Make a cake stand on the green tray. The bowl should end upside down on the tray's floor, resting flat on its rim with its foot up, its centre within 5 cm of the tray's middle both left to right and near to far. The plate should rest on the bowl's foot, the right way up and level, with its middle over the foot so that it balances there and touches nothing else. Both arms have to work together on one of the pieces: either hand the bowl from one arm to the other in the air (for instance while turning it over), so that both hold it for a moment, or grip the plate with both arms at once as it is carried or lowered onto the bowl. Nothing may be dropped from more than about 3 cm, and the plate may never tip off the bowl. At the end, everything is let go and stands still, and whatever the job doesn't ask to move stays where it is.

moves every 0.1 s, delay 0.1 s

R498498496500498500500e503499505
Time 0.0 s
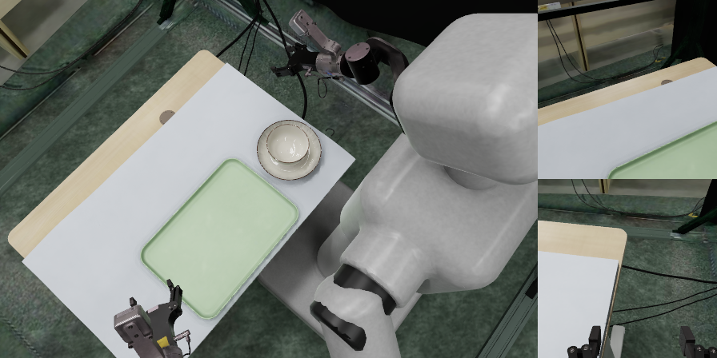C573 R509746415430557543553501585071e622707342 L445713259463555575590500544071e547680195

R492494484499492498500e510496518
R489491466498484495500e518490534
R492492450497478492500e524484546
R505501438496475488500e526476551
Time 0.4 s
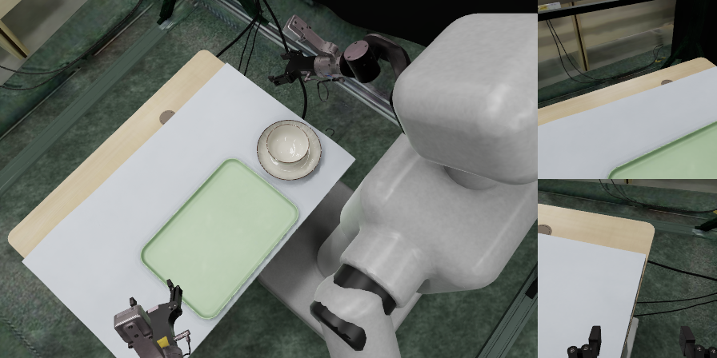C573 R507745397428565522531503595071e628702355 L445713259463555575590500544071e547680195

R521510434495475484500e526471551
R535516439495477482500e522468546
R538515453496482484500e517471536
R528510472498489489500e510481522
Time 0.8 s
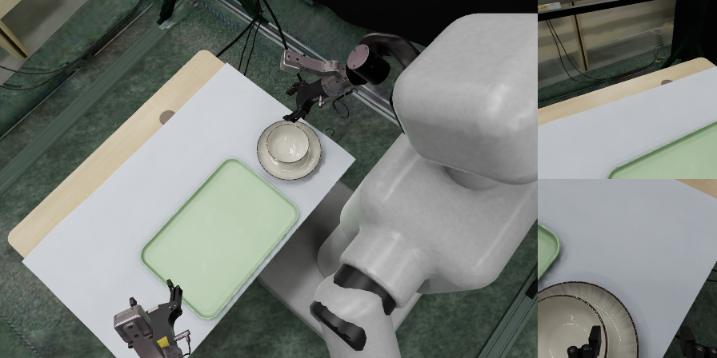C573 R518750376440580498506507600071e635694368 L445713259463555575590500544071e547680195

R512504490500495496500e504492509
R502500498
hold
hold
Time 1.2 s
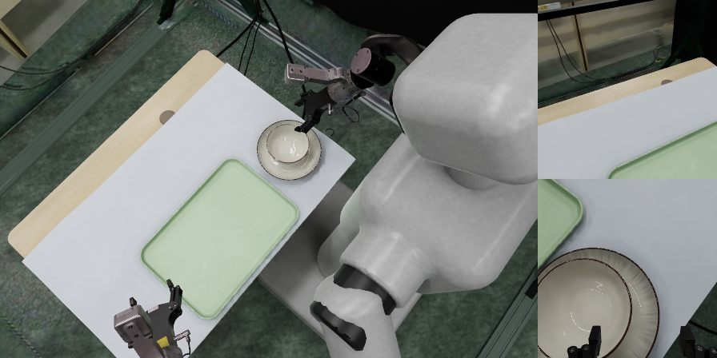C573 R521751373443582495502507600071e637690372 L445713259463555575590500544071e547680195

hold
R496508495500500500463
R492515492500500500463
R491516491499501500474
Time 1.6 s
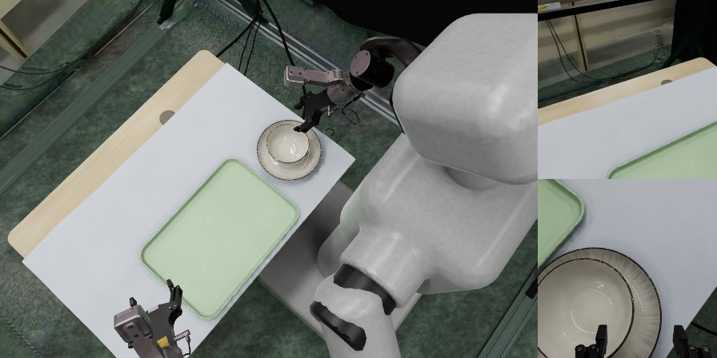C573 R519754372443582495502507600042e636691372 L445713259463555575590500544071e547680195

R492513496500501500492
R492511499
R493509500e492501505
R494507500e493500506
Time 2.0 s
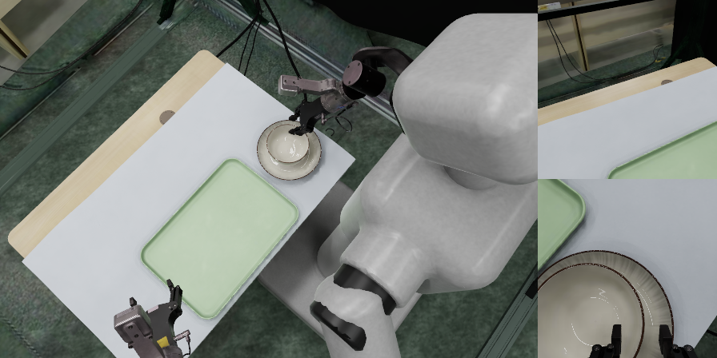C573 R516759370443582495502507600034e633694371 L445713259463555575590500544071e547680195

R496507501
R496506502
R495506501
R495506500
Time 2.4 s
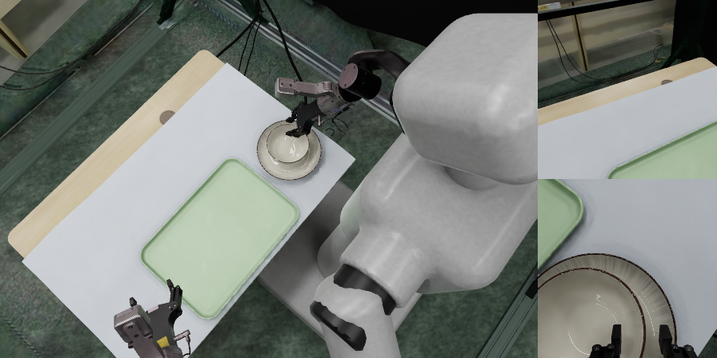C573 R515761370443582496502507600034e631694372 L445713259463555575590500544071e547680195

R497504500
R498501500499500500466
R498500500499500500466
R499500500500500500478
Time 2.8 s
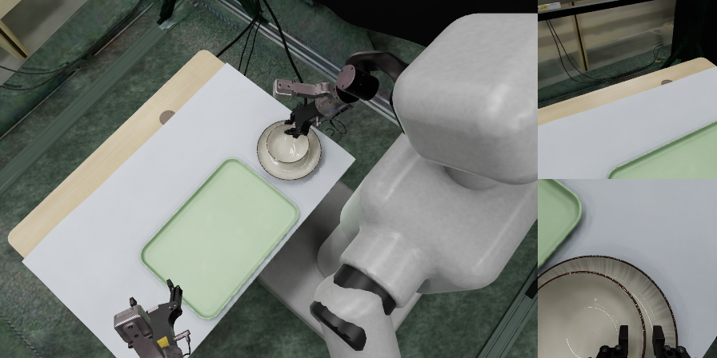C573 R514762370443582495502507600005e630695372 L445713259463555575590500544071e547680195

R499500500500500500495
R499500500500500500495
R499500500500500500495
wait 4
R500494500496501501495
R500489500492501503495
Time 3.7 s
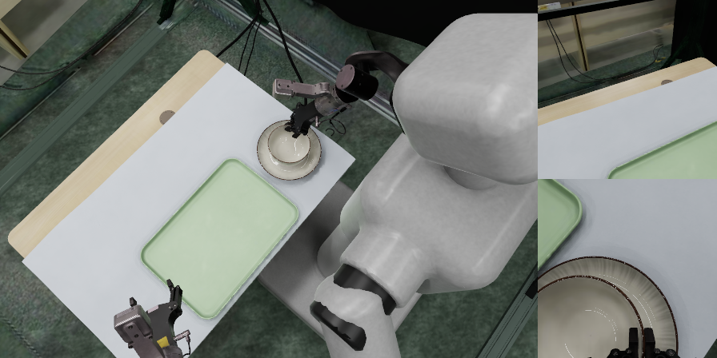C573 R514761370443582493503510599005e630695372 L445713259463555575590500544071e547680195

R499483499487502505495
R498481496483503505495
R497484494482503506495
R497488493482503506495
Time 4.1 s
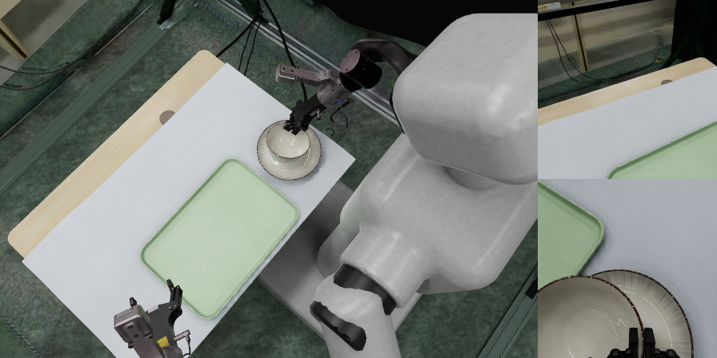C573 R512754367436572475504536593005e632694372 L445713259463555575590500544071e547680195

R497491492482503505495
R496490492482504506495
R495489490482504506495
R496490489481503506495
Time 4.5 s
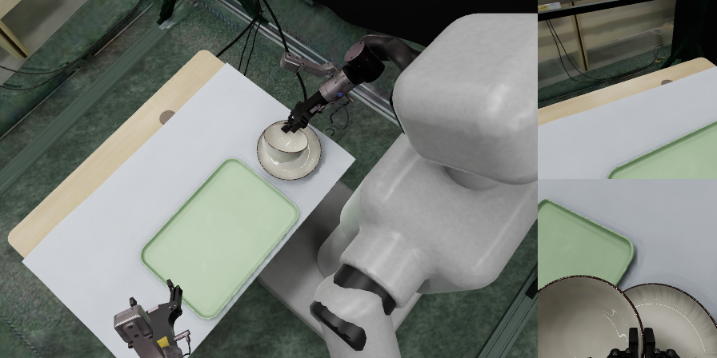C573 R511750363429560462504557582005e633694370 L445713259463555575590500544071e547680195

R495489490481503506495
R495490491481503506495
R495489490481503506495
R495489490481504506495
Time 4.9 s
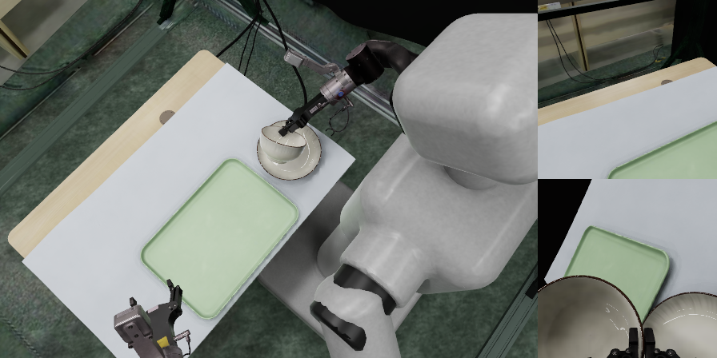C573 R509745358423541451501577563005e632696367 L445713259463555575590500544071e547680195

R495489490481504506495
R495489489481503506495
R495489490481503506495
R495489490481503506495
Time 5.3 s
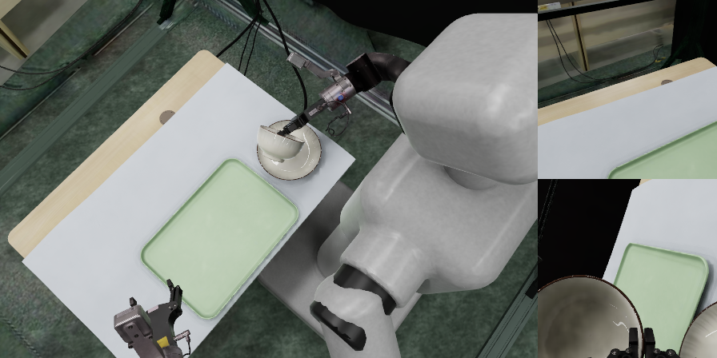C573 R506740354418520446496592540005e630699363 L445713259463555575590500544071e547680195

R495489489481503506495
R495489488481503506495
R496489488481503506495
R496489489481503506495
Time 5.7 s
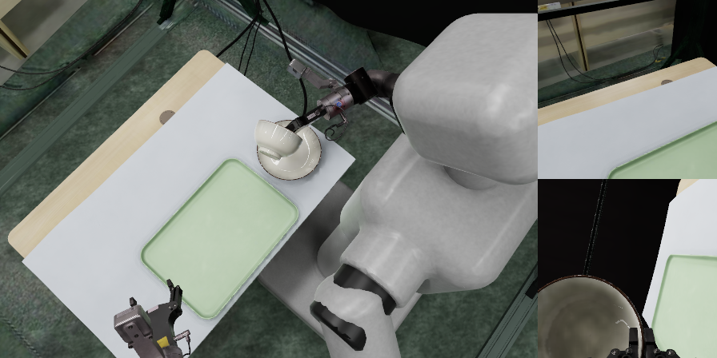C573 R504735349415495448487599511005e627703358 L445713259463555575590500544071e547680195

R497491491484502505495
R498494493488502503495
R499497496494501502495
R500498498
